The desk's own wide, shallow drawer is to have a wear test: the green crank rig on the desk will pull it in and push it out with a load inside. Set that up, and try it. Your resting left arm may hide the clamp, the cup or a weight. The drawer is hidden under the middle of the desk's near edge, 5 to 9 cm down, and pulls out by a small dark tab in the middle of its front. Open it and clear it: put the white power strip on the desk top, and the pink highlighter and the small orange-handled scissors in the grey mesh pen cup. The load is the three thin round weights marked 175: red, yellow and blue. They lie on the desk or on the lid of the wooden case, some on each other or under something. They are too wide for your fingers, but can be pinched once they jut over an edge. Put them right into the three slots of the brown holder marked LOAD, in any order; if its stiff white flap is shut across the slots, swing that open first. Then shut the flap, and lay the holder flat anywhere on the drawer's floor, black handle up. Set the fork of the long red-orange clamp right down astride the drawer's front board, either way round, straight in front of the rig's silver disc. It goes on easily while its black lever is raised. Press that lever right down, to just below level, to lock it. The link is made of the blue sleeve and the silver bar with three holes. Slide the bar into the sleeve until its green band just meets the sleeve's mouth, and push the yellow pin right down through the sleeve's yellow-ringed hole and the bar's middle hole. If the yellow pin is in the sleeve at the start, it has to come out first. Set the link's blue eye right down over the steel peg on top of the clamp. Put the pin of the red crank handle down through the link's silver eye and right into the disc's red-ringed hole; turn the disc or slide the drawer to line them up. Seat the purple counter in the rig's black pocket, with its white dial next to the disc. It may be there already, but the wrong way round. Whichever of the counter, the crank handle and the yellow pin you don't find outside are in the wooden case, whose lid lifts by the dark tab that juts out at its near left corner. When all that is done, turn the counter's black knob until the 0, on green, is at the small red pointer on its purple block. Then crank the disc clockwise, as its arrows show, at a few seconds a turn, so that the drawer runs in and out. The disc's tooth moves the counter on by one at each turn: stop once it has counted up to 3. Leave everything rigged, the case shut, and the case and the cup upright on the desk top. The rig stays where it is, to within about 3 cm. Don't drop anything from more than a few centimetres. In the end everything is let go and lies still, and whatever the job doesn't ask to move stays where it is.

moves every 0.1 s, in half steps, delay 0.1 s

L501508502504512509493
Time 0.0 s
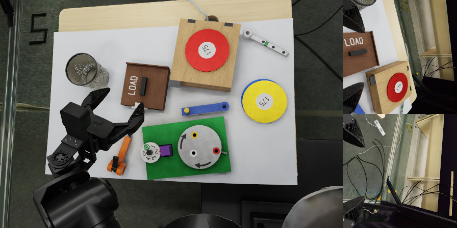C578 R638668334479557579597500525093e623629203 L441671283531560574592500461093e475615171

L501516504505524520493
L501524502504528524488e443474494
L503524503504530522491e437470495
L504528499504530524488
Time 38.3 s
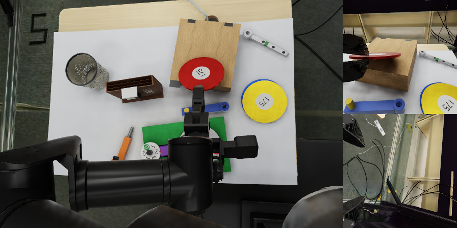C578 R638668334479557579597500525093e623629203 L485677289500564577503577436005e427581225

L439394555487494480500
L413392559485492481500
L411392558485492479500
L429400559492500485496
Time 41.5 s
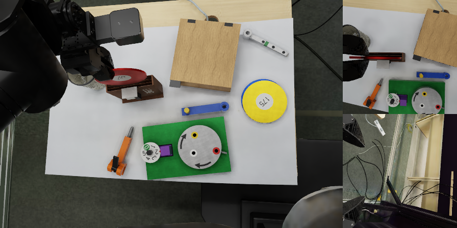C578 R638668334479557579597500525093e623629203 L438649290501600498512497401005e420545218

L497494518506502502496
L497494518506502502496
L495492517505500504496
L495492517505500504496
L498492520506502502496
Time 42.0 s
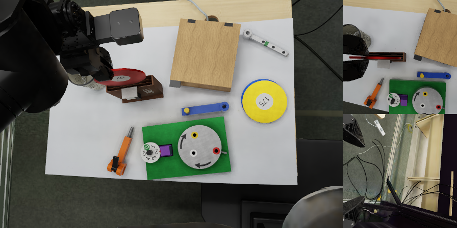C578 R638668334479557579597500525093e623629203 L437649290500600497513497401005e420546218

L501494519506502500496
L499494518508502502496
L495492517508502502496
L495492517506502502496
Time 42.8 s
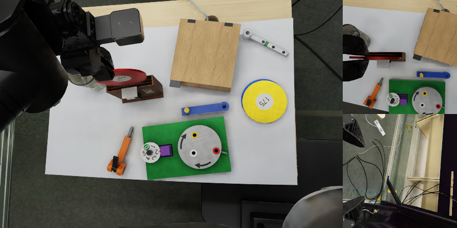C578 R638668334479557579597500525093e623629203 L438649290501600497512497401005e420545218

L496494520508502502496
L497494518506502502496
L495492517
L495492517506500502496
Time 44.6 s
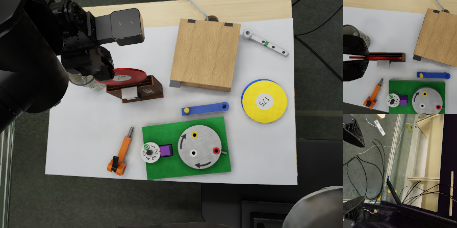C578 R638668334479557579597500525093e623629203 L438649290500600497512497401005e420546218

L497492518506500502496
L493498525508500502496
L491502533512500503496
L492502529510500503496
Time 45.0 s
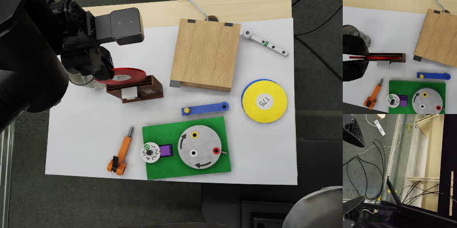C578 R638668334479557579597500525093e623629203 L437650292500600499513499401005e420546218

L495498519506500502496
L495494517506500502496
L497500518506502502496
L497504518506502502496
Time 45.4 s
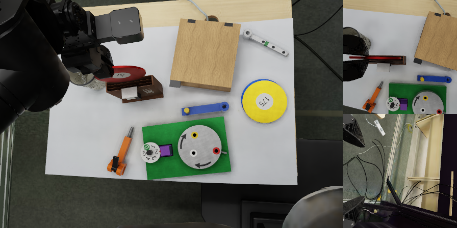C578 R638668334479557579597500525093e623629203 L437651292500600499513499401005e420547219

L497506518506500502496
L497506518506500502496
L495506517506502502496
L495506517506502502496
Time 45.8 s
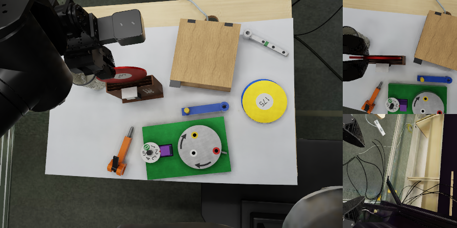C578 R638668334479557579597500525093e623629203 L437653292500600499513499401005e420548219

L495502517508500502496
L497498518508500502496
L498498514
L499498512
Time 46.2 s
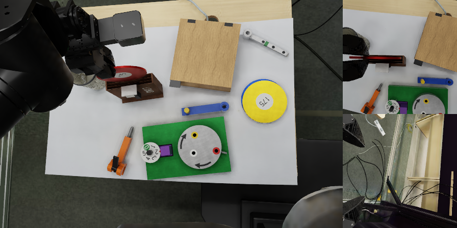C578 R638668334479557579597500525093e623629203 L437654293500600501513501401005e420549220

L499498512
L499498512
L497498512
L497498512
L497498512
L499498512
L499498512
L497498512
L496498513
L496498513
L499510512
L499524512
L497552510
L502580494
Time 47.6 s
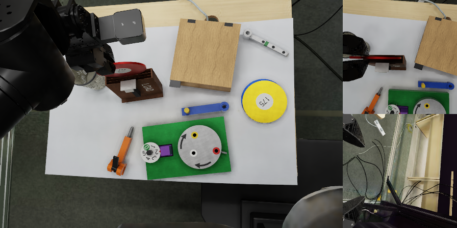C578 R638668334479557579597500525093e623629203 L436654295499600503513503401005e420549220

L500500500
L500500500
L499502512
L500492508
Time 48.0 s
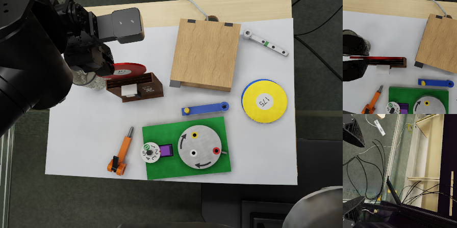C578 R638668334479557579597500525093e623629203 L436654294499600501513502401005e420549220

L500480508
L499470510
L496462520508502502496
L496458522510502503496
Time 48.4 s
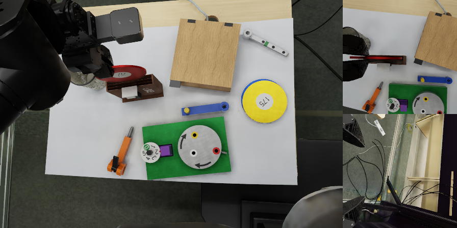C578 R638668334479557579597500525093e623629203 L437651293500600500513500401005e420547219

L496470520508500502496
L496482520508500502496
L496490520506502502496
L496490520506502502496
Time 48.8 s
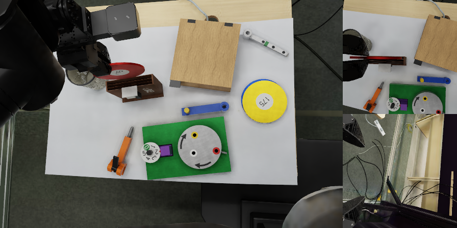C578 R638668334479557579597500525093e623629203 L437648293500600500513500401005e420545218

L496490520508500502496
L496492520508500502496
L497492518506502502496
L495492517506502502496
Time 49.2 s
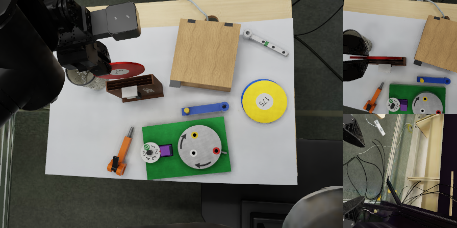C578 R638668334479557579597500525093e623629203 L437648293500600501513501401005e420545218

L495492517505500504496
L495492517505500504496
L499492518506502502496
L499492518506502500496
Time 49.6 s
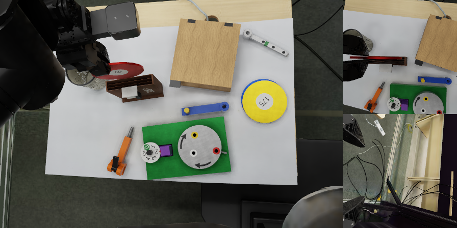C578 R638668334479557579597500525093e623629203 L436648293499600500514500401005e420545218

L499492518508502502496
L495492519508500502496
L495490517506502502496
L495490517506502502496
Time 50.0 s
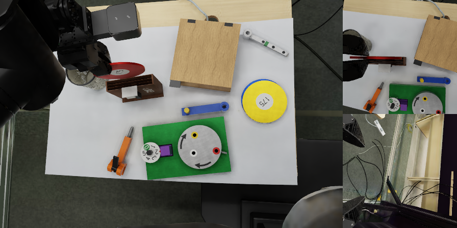C578 R638668334479557579597500525093e623629203 L437648293500600500513500401005e420545218

L493490519505500504496
L495490519507500504496
L496492520508502502496
L499492518506502502496
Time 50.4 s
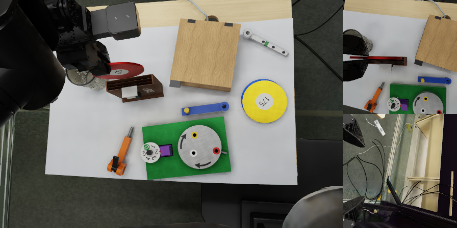C578 R638668334479557579597500525093e623629203 L437648293500600501513501401005e420546218

L496502515
L497510518
L498508516
L498506516
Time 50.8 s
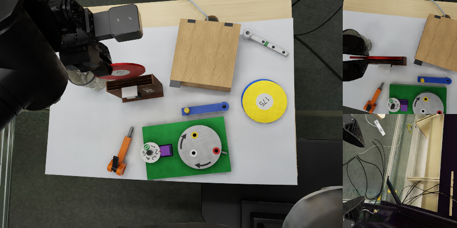C578 R638668334479557579597500525093e623629203 L437650293500600500513500401005e420547219

L495506517
L495506517
L495504517
L497504518
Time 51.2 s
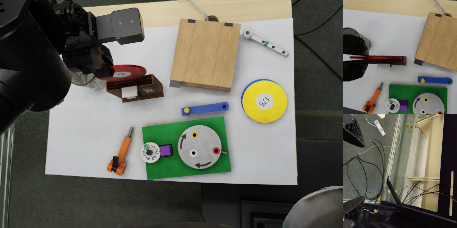C578 R638668334479557579597500525093e623629203 L437652293499600500513500401005e420548219

L497506518
L497502518
L495498517
L495494519
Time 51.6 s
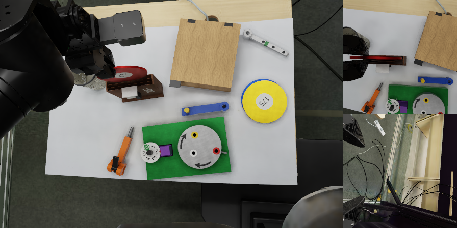C578 R638668334479557579597500525093e623629203 L437654293500600500513500401005e420549220

L496494520
L497494518
L497492518
L497492518
L497492518
L497492518
L497492518
L498494514
L499496510
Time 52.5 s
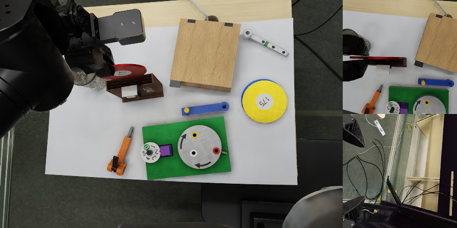C578 R638668334479557579597500525093e623629203 L436653294499600502513502401005e420549220

L498498506
L498498506
L499498504
L499498504
L501498504
L499498504
L499498504
L499498504
L499498504
L499498504
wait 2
L499486502
L499472502
L499464502
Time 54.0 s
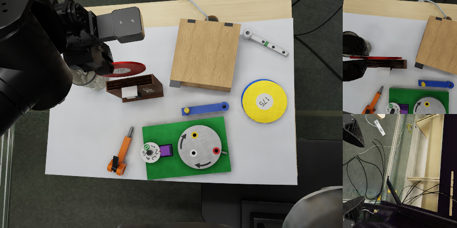C578 R638668334479557579597500525093e623629203 L436651295499600503513503401005e420548219

L500466500
L502480501
L502492501
hold
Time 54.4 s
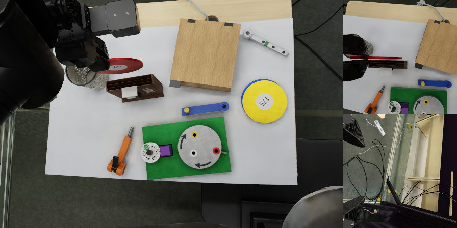C578 R638668334479557579597500525093e623629203 L436646295499600503513503401005e420545218

hold
L504510495496500499496
L505518489
L506526487496500499496
L504526485494500498496
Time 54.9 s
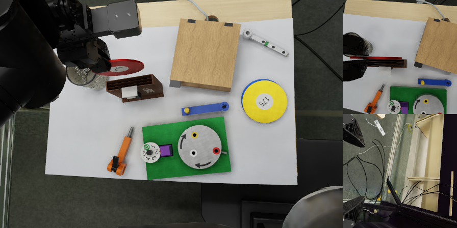C578 R638668334479557579597500525093e623629203 L437648294499600502513502401005e420546219

L503520488
L500510494
L501504498
L501510498
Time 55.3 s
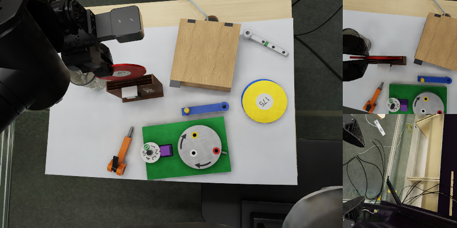C578 R638668334479557579597500525093e623629203 L437650293499600500513500401005e420547219

L501514498
L501516498
L501516498
L501516498
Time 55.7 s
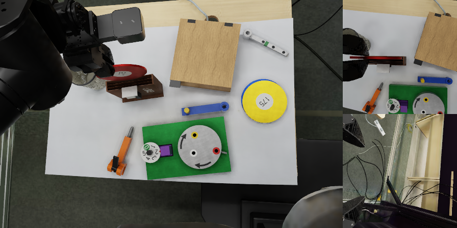C578 R638668334479557579597500525093e623629203 L437652293500600500512500401005e420548219

L501516498
L501514498
L501508496
L499506496
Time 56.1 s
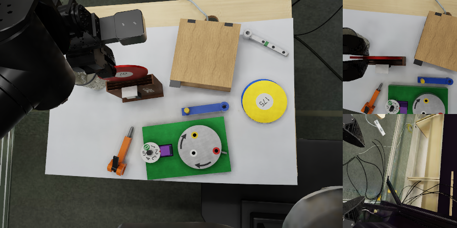C578 R638668334479557579597500525093e623629203 L437654293500600500512500401005e420550220

L499504498
L501504496
L501504498
L501504498
L501502496
hold
hold
L501504498
L501504498
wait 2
L501516498
L501528498
L501552498
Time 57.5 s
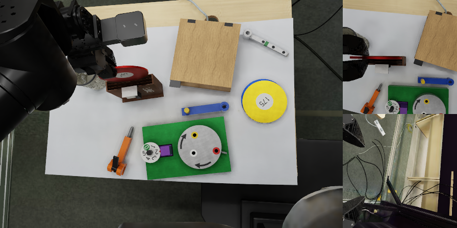C578 R638668334479557579597500525093e623629203 L437657293499600500512500401005e420552221

L501568498
L502570494
L501560496
L503548497
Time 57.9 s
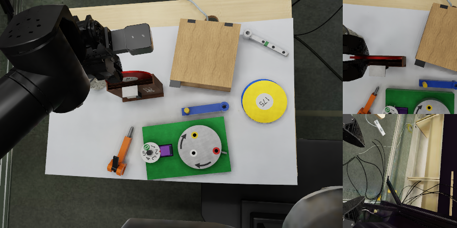C578 R638668334479557579597500525093e623629203 L437670293499600500513500401005e420559223

L503540497
L502532499
L502526499
L502516499
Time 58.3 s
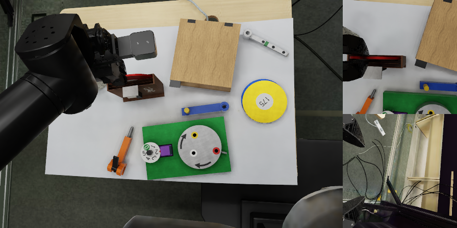C578 R638668334479557579597500525093e623629203 L437676293499600500513500401005e421563224

L501514498
L501514498
L501514498
L502512499
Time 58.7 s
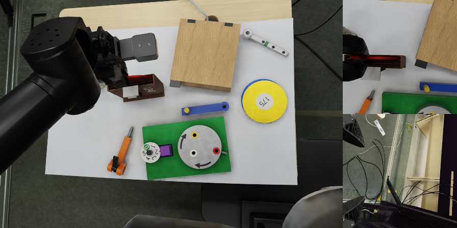C578 R638668334479557579597500525093e623629203 L437678293499600500513500401005e421565225

L502514499
L501514498
L501512498
L500506500
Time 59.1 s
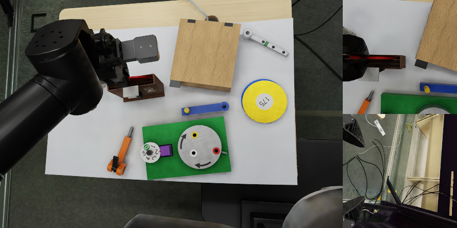C578 R638668334479557579597500525093e623629203 L437681293499600500513500401005e421566225

hold
L500500500500500500514
L501500498500500500508
L501500498500500500505
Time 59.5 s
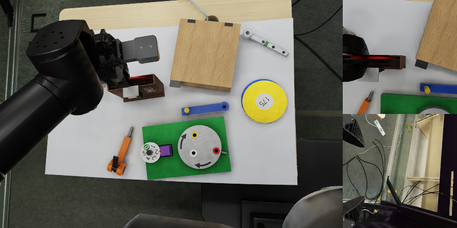C578 R638668334479557579597500525093e623629203 L437681293499600500513500401012e421567225

hold
hold
L500500500
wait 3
L506456502
L514412502
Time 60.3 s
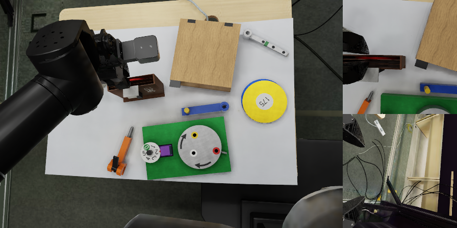C578 R638668334479557579597500525093e623629203 L438679292500600498513498401012e421565225

L535424516504518501505
L560462517502534501505
L576492509499538498509
L579498514501536496507
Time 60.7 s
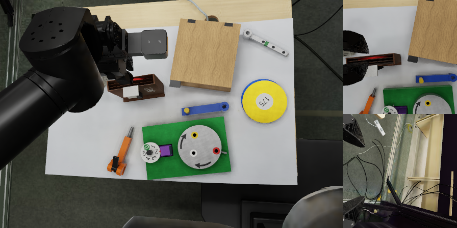C578 R638668334479557579597500525093e623629203 L447668294499600499494499400017e421563225

L557500510501524498505
L557504510501524498507
L566508510501530498506
L557508506501524498500
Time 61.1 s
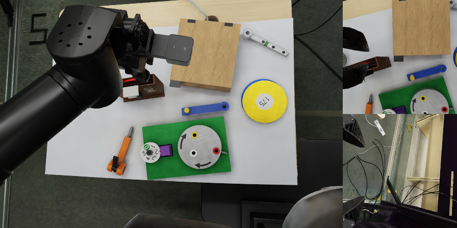C578 R638668334479557579597500525093e623629203 L459669296499600500474499403025e422569227

L555512503501524498500
L563518505500530500500
L553518503499524498500
L551522502499522498500
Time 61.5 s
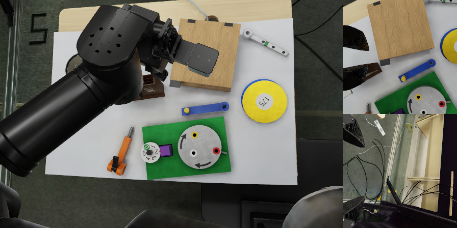C578 R638668334479557579597500525093e623629203 L470672297500600500457500410027e425577230

L555526505500528500500e523554513
L554524501501524498500e520548510
L552526500501522498500
L557528504500530500500
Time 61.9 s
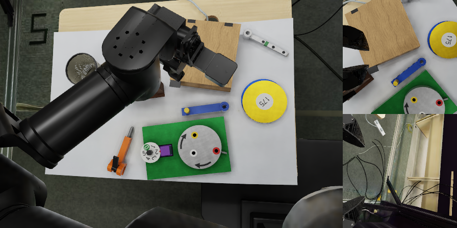C578 R638668334479557579597500525093e623629203 L479676298499600501442500419027e429585233

L552524500498524499500
L551524504498522499500
L559530504500530500500
L552524500501524498500
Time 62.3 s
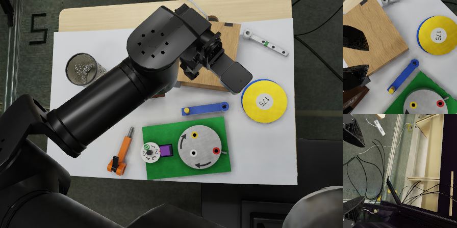C578 R638668334479557579597500525093e623629203 L491682298499600501426500432027e434592238

L548524501498522499505
L557530506500530500505
L551524502501524498500
L549524501500524500500
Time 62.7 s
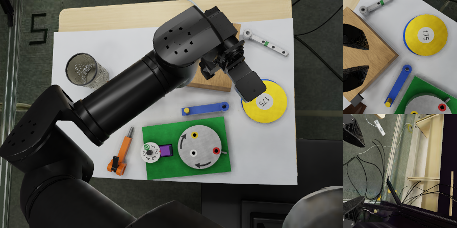C578 R638668334479557579597500525093e623629203 L501687298500600500416500446031e440598243

L557528506500530500500
L552524500498524499500e538530519
L549524503500522500500e540528520
L559530504500528500500
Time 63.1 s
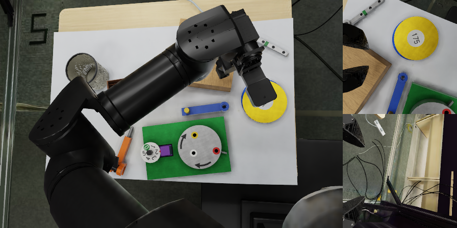C578 R638668334479557579597500525093e623629203 L510692299499600501407500463031e447603247

L551524502498524499500
L549522503500522500500
L548524505500524500500
L550522500499524498500
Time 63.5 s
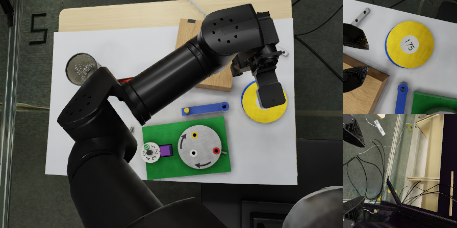C578 R638668334479557579597500525093e623629203 L521697299500600500402500480031e455606252

L526512503500514500500
L520510504500510500500
L524512503500512500500
L525512501500512500500
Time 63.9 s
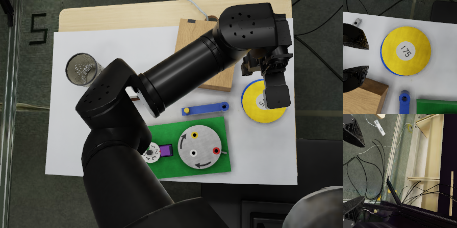C578 R638668334479557579597500525093e623629203 L527700300500600500401500490031e461607256

L520510502500510500500
L516508502500508500500
L514506502500506500500
L512506501500506500500
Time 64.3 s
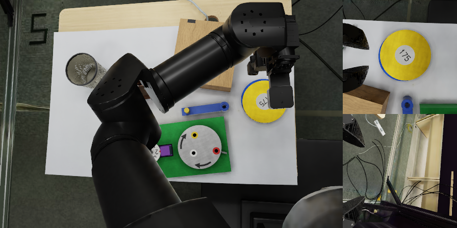C578 R638668334479557579597500525093e623629203 L530701300500600500400500496031e464608258

L510506501500506500500
L510504501500506500500
L512504501500506500500
L508504500
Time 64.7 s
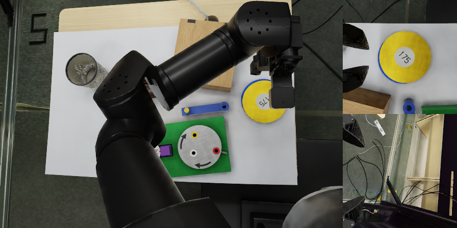C578 R638668334479557579597500525093e623629203 L532702300500600500400500500031e466608259

L504502501
hold
hold
hold
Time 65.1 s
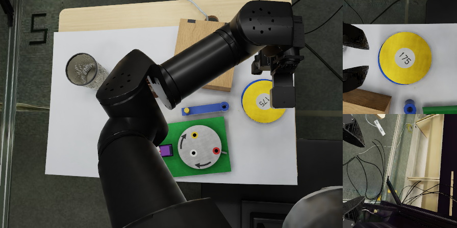C578 R638668334479557579597500525093e623629203 L532703300500600500400500500031e467608260

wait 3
L499524502
L497546503
L494552498
L497548497
L499538496
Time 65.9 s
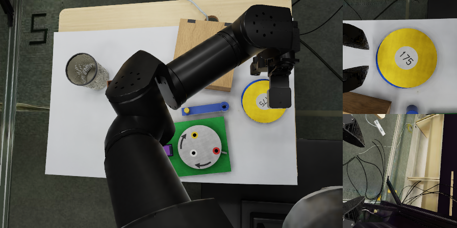C578 R638668334479557579597500525093e623629203 L532712301501600500400501500031e470609260

L499528496
L499514496
L499506496
L499502487
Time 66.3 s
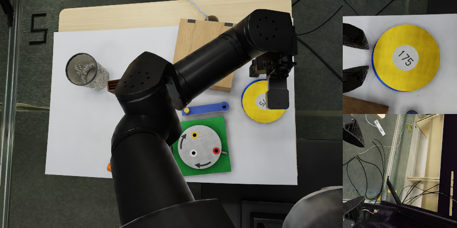C578 R638668334479557579597500525093e623629203 L532715301500600500400500500032e472610260

L500502479
L497502474
L495502474
L497504472
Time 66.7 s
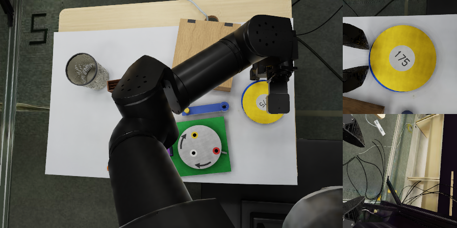C578 R638668334479557579597500525093e623629203 L532715298500600500400500500032e470611258

L497504472
L498502470
L496502470
L498502470
